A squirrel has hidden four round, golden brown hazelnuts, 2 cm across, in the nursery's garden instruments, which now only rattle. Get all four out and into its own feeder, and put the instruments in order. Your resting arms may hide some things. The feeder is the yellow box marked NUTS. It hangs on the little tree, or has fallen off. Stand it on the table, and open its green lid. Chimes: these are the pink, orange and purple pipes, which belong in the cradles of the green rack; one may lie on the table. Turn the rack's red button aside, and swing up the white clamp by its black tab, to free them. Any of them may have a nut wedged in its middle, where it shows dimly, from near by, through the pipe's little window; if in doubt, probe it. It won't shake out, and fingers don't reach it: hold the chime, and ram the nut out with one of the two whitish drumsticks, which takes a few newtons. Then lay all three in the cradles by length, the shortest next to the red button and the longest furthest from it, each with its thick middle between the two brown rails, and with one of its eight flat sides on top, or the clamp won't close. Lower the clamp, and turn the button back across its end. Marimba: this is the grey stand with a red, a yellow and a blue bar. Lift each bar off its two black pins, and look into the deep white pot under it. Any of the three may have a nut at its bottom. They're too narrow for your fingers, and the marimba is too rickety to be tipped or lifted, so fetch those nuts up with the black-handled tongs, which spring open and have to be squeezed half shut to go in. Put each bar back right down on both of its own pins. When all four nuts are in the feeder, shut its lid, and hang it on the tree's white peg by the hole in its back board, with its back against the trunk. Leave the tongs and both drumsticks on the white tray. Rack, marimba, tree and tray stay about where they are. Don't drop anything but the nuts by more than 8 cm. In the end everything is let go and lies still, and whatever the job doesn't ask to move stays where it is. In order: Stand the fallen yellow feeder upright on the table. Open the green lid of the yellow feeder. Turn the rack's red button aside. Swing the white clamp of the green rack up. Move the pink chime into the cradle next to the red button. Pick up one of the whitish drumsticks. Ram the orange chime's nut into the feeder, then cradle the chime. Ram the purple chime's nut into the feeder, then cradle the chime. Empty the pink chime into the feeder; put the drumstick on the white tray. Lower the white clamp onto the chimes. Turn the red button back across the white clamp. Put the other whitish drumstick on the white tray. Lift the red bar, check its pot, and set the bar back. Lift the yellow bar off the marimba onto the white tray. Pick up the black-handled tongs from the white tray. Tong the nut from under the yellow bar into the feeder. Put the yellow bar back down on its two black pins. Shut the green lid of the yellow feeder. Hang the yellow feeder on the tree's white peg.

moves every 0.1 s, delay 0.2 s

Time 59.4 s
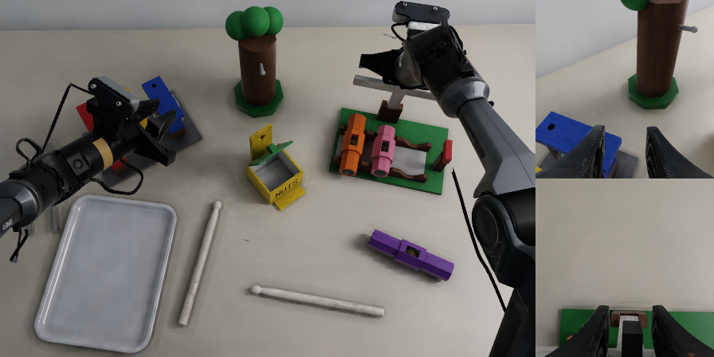C566 R558677380510587548598500479028 L456674361551544574581506442027

R496487474499499500500
R495505466497499500500
R495517465497500500500
R492524469497500501509
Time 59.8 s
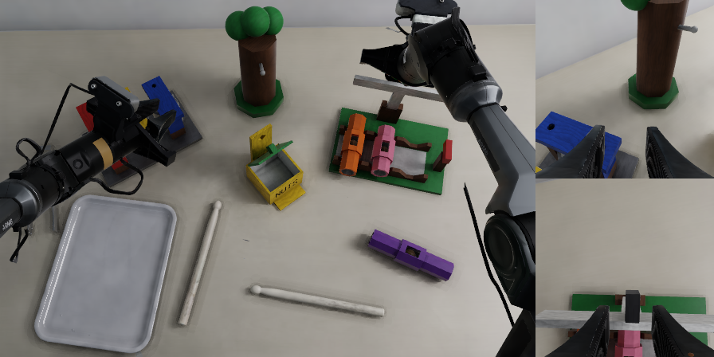C566 R557670372510587548598500479028 L456674361551544574581506442027

R491527471498499501509
R492522478499499501505
R492526480499499501500
R493528482499499501500
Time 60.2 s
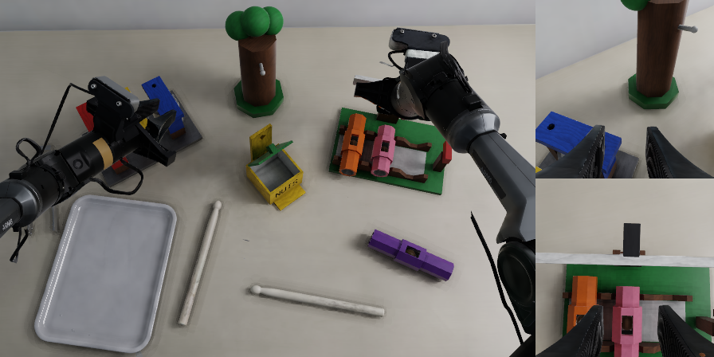C566 R554679361510589544598500479036 L456674361551544574581506442027

R493528483499500501500
R496525485498500501509
R498521488499500501509
R500517491499499501505
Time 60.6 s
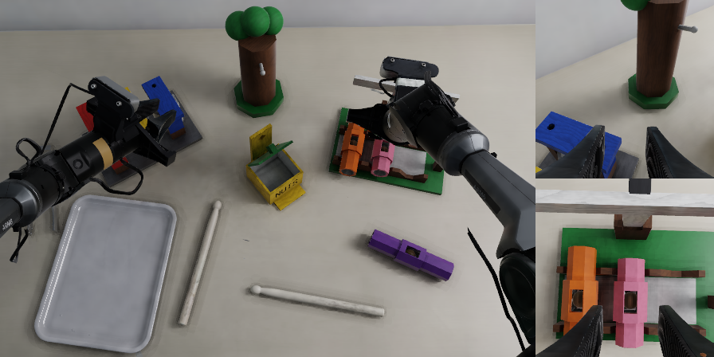C566 R552687355509590542598500479043 L456674361551544574581506442027

R500515492
R500512494
R500511494499500501500
R499510495
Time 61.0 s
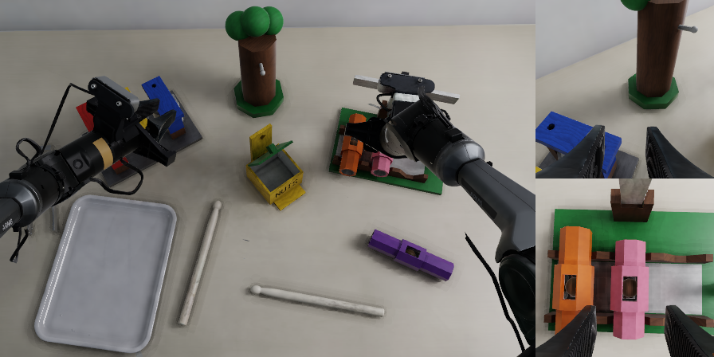C566 R552691353509591541598500479045 L456674361551544574581506442027

R500510494
R499511494499499500500
R500510495
R500507497
